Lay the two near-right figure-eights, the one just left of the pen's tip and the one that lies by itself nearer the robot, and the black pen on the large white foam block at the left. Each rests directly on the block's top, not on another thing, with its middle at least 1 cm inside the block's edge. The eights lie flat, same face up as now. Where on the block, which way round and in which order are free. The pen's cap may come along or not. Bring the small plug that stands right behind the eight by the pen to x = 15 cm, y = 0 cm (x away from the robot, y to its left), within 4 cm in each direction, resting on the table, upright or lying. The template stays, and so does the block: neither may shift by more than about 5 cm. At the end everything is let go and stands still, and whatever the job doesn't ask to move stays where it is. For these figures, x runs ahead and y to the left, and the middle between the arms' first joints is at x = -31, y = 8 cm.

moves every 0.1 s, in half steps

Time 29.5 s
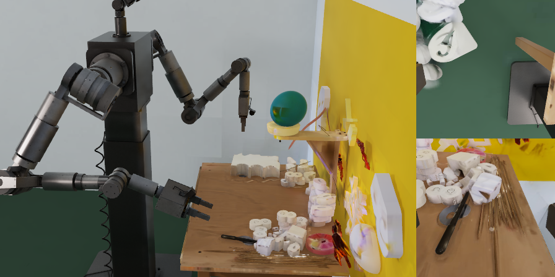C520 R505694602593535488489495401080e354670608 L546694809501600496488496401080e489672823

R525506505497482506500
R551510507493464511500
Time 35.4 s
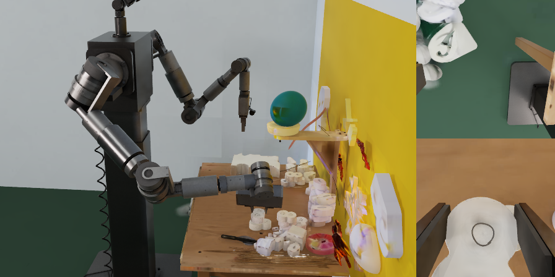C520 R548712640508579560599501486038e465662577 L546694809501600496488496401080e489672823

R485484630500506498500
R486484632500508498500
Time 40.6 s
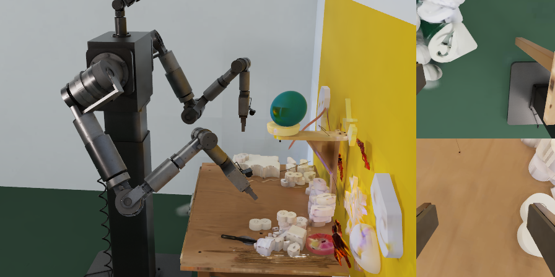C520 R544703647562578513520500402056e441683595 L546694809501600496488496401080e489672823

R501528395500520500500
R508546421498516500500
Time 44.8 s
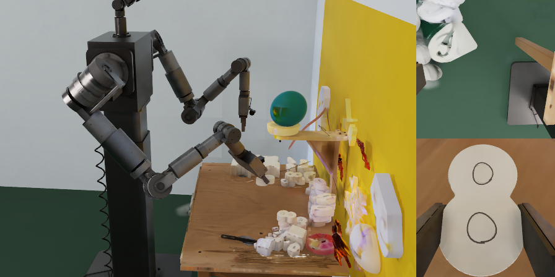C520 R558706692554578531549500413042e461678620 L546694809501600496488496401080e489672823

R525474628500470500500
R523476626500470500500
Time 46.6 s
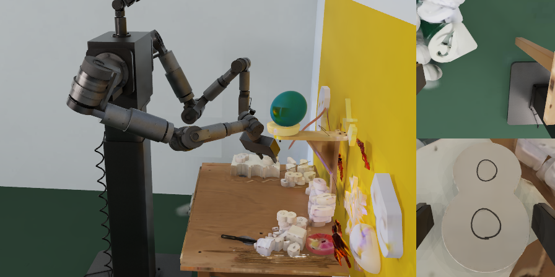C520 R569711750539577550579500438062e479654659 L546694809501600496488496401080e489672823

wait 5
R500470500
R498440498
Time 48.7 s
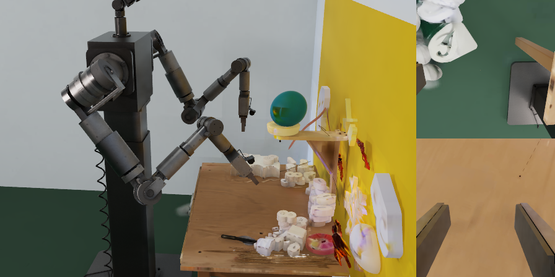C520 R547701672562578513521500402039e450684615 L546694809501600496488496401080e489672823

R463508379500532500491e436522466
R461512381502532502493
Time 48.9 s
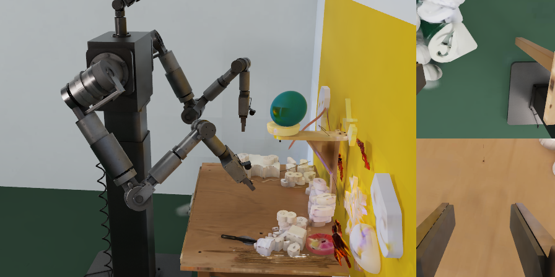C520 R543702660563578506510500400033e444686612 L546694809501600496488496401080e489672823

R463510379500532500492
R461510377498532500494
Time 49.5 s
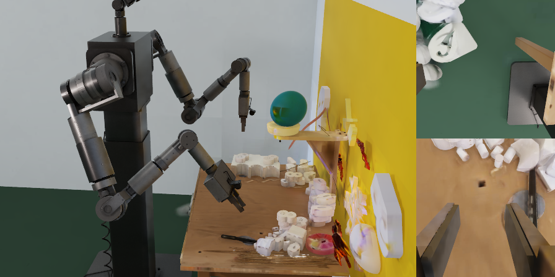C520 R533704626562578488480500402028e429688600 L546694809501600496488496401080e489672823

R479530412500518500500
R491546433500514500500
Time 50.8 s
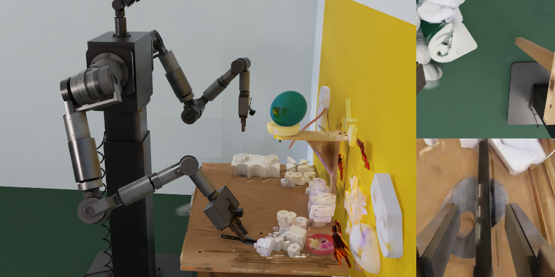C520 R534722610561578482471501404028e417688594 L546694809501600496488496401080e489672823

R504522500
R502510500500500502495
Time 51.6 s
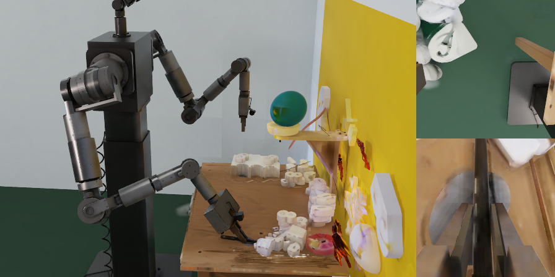C520 R534725609560578482470500405010e417688595 L546694809501600496488496401080e489672823

R500500500500500500495
R500500500500500500495
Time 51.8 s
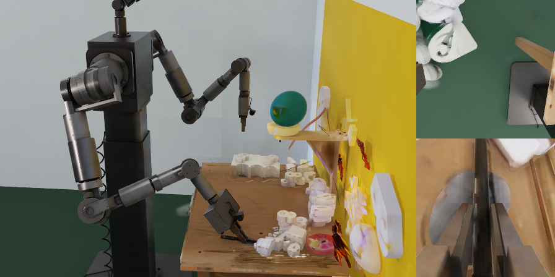C520 R534725609560578482470500405010e417688595 L546694809501600496488496401080e489672823

R500500500500500500495
R488484503500500500505
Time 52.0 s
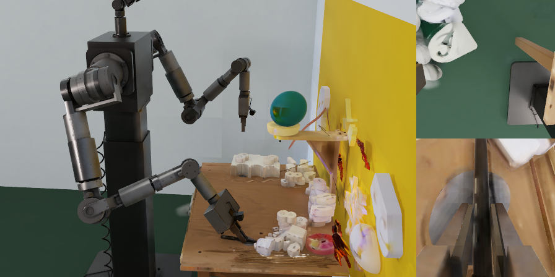C520 R534724609560578482470500404010e417688595 L546694809501600496488496401080e489672823

R477468506
R483446506
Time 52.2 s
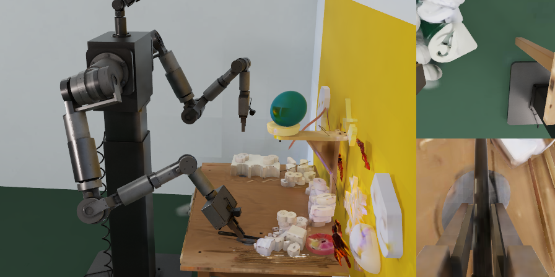C520 R531721611559579482471500404010e417688594 L546694809501600496488496401080e489672823

R490428503
R500450502
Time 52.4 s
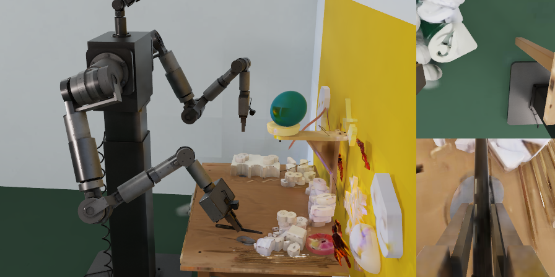C520 R530714611559579482471500404010e419687594 L546694809501600496488496401080e489672823

R504482500e503502508
Re497504508
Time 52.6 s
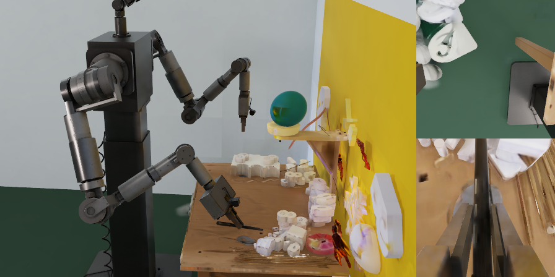C520 R530713611560578482471500404010e419687595 L546694809501600496488496401080e489672823

hold
hold
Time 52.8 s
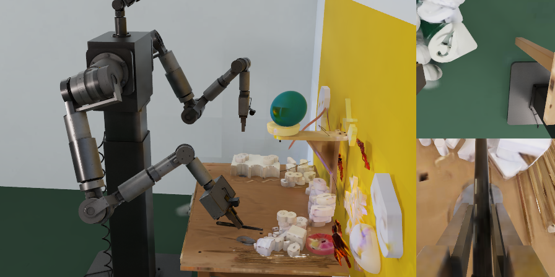C520 R530713611560578482471500404010e419688595 L546694809501600496488496401080e489672823

hold
R505498532500498500500
R511494563500496500500
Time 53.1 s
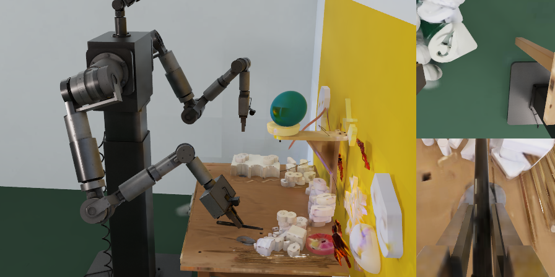C520 R530713612560578481470499404010e420688596 L546694809501600496488496401080e489672823

R518488599500486498500
R524484616500478498500
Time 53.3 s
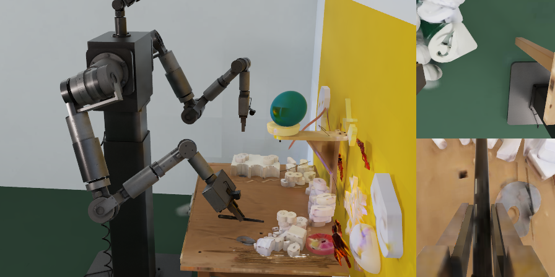C520 R533711624561578485477500403010e424689602 L546694809501600496488496401080e489672823

R525484626502472500500
R526482630502470500500
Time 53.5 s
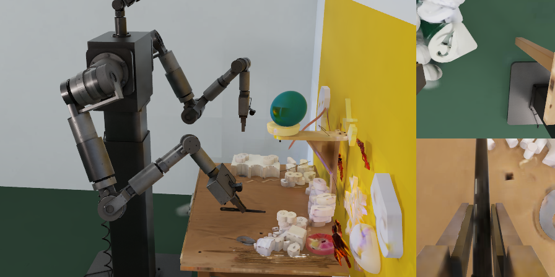C520 R535710637562578492487500401010e429689607 L546694809501600496488496401080e489672823

R526482630500468500500e542500560
R526482630500466500500e543498562
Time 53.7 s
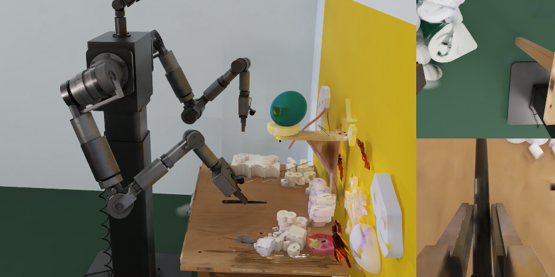C520 R537708650562578499499499400010e433689613 L546694809501600496488496401080e489672823

R524482632502466500500
R526482632502466500500
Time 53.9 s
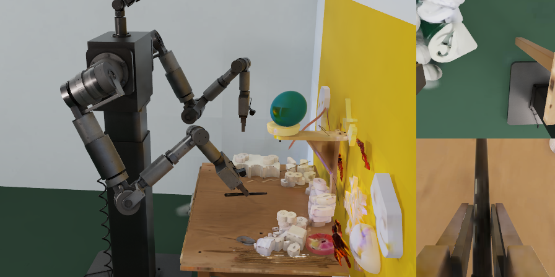C520 R540707664562578507512499401010e438688618 L546694809501600496488496401080e489672823

R526482630502464498500
R525480628502464498500
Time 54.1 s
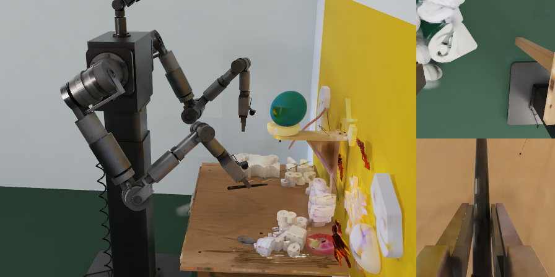C520 R542706677561578516525500403010e443687622 L546694809501600496488496401080e489672823

R525482626500464500500
R525480628500464500500
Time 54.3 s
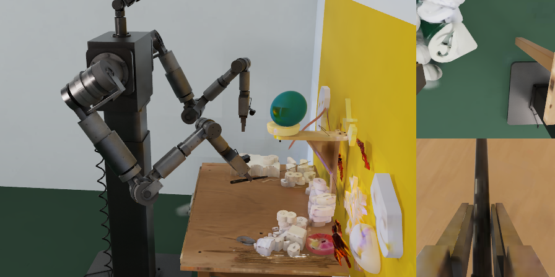C520 R545704690558578524538500408010e449684627 L546694809501600496488496401080e489672823

R526480630500464500500e553472561
R524480630502466500500e553468561
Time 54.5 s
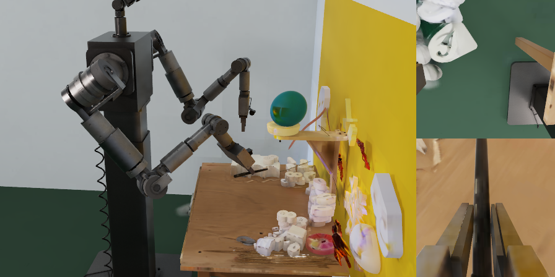C520 R547703700555578529547499412010e453682631 L546694809501600496488496401080e489672823

R522480630502466500500
R523480628500466498500
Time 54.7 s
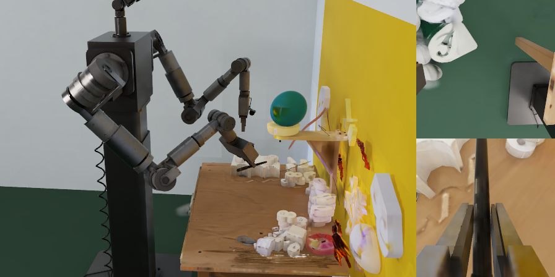C520 R549702713551578536558500419010e459679637 L546694809501600496488496401080e489672823

R525478628500470500500
R523480628500470500500
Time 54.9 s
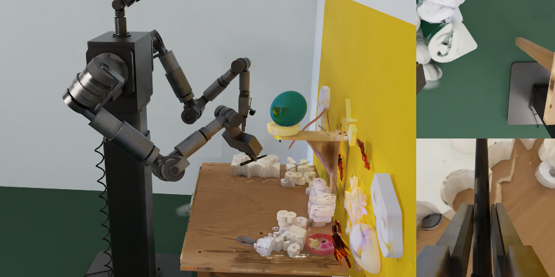C520 R552700730545578543569500428010e466672645 L546694809501600496488496401080e489672823

R521484628502472498500
R521490624500476500500e553430563
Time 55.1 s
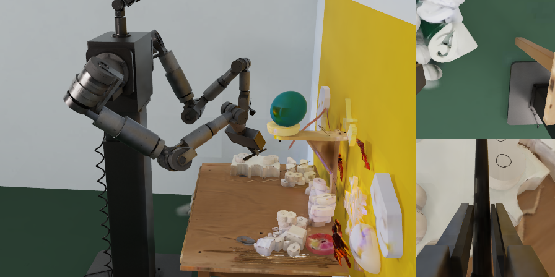C520 R554699743541578548576500435010e471666652 L546694809501600496488496401080e489672823

R516516599500486500500e538442552
R516536573500494498500
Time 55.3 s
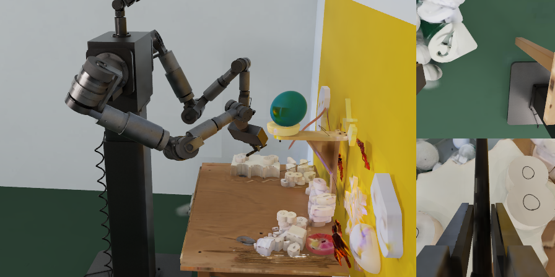C520 R557701752540577550578500438010e474661657 L546694809501600496488496401080e489672823

R502552542
R496550519
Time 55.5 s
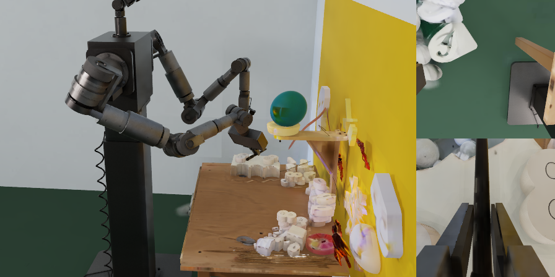C520 R557706755539577550579500438010e473660659 L546694809501600496488496401080e489672823

R496538504
R498526500
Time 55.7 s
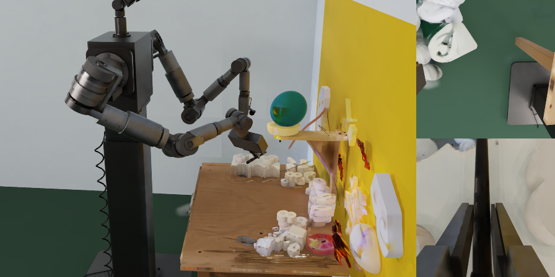C520 R557709756539578550579500438010e473660660 L546694809501600496488496401080e489672823

R498510502500500500517
R498504500498500500517
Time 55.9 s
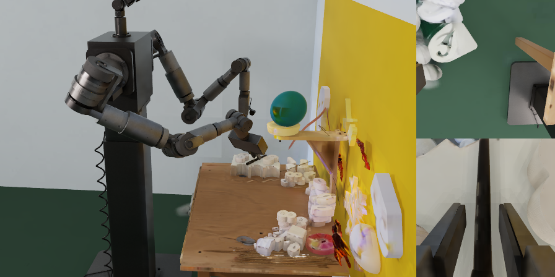C520 R557711756539578550579500439023e473660660 L546694809501600496488496401080e489672823

R498500500500500500506e508496495
R500498502
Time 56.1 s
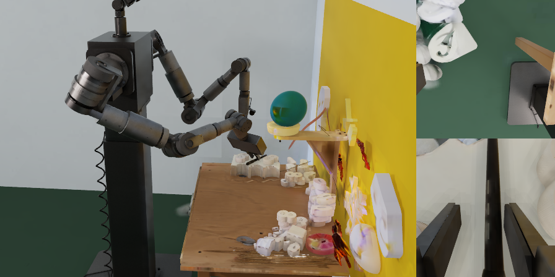C520 R556711756538578550579501439027e473660659 L546694809501600496488496401080e489672823

hold
hold
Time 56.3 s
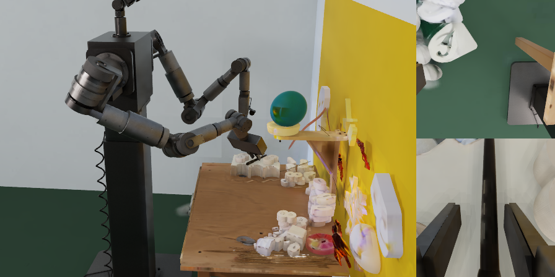C520 R556711756539578550579500439027e473660659 L546694809501600496488496401080e489672823

hold
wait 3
R500470498
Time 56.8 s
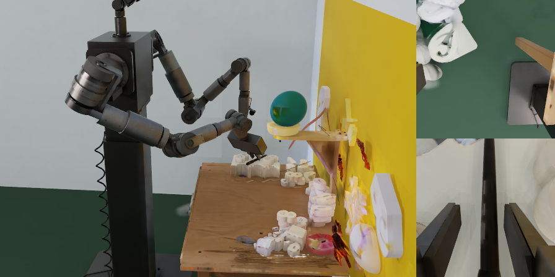C520 R556710756538578550579500439027e473660659 L546694809501600496488496401080e489672823

R500438498
R502434458500510500500
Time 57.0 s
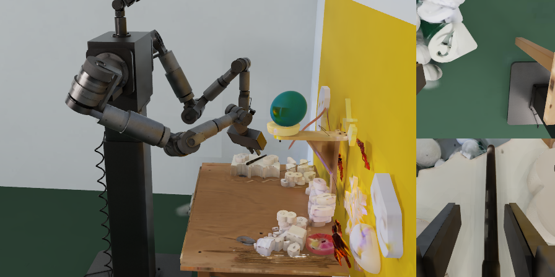C520 R556703755539578549578500438027e474660657 L546694809501600496488496401080e489672823

R501446417500520500500
R500480385500526498500
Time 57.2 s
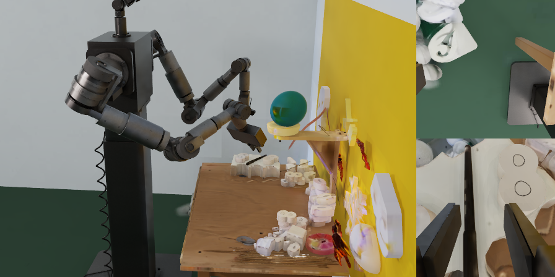C520 R556698745543578546573500431027e474663652 L546694809501600496488496401080e489672823

R499502373500530498500
R496514368500534500500
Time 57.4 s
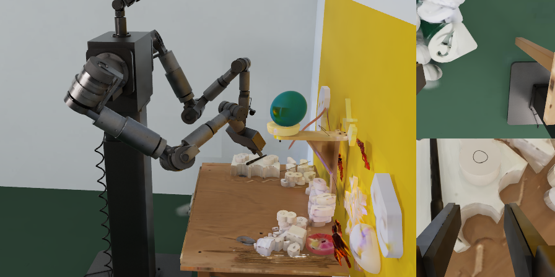C520 R556698732549578540564500423027e471668644 L546694809501600496488496401080e489672823

R494512368500536502500e474540422
R494512368500536502500e472536428
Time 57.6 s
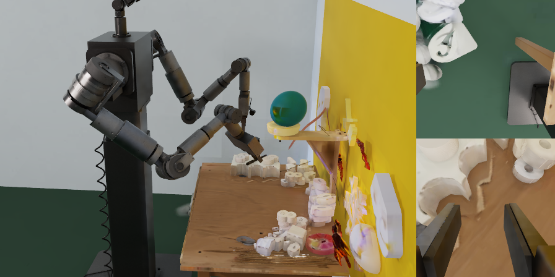C520 R555699719553578534553501415027e468672637 L546694809501600496488496401080e489672823

R498510365498536500500
R494512368498538500500
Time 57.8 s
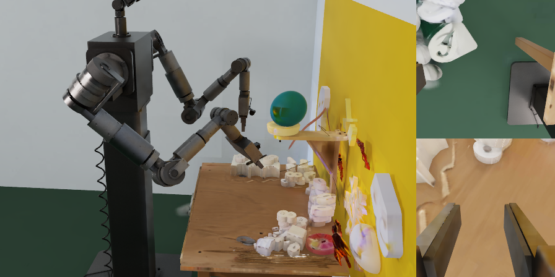C520 R555700705557578526541500409027e465676631 L546694809501600496488496401080e489672823

R492510370500540500500
R492510370500540500500
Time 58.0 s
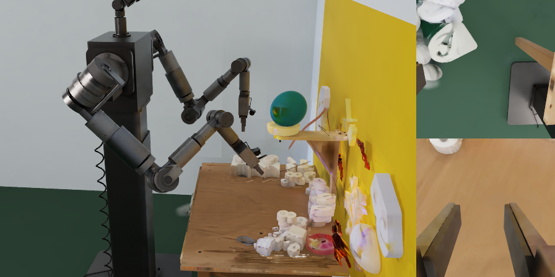C520 R554701691560578517526500404027e461678626 L546694809501600496488496401080e489672823

R494510370500540500500
R492510370500540502500
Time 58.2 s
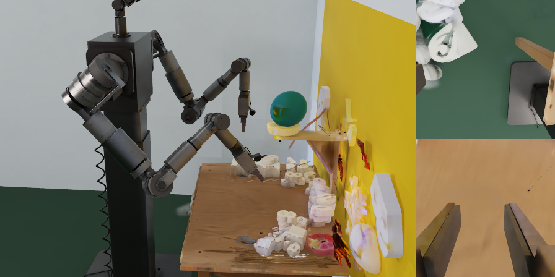C520 R554702678562578508512501401027e458680622 L546694809501600496488496401080e489672823

R492510368500540502500e463518476
R494508370498538500495e463516478
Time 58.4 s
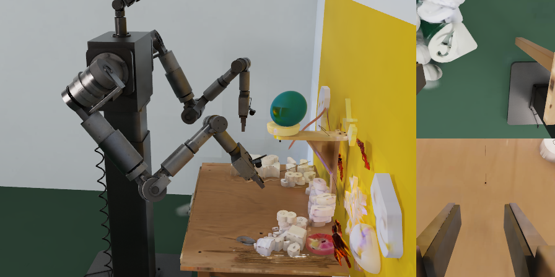C520 R554702664562578498497500400025e455682619 L546694809501600496488496401080e489672823

R491510372500538502495
R490510370500536500500
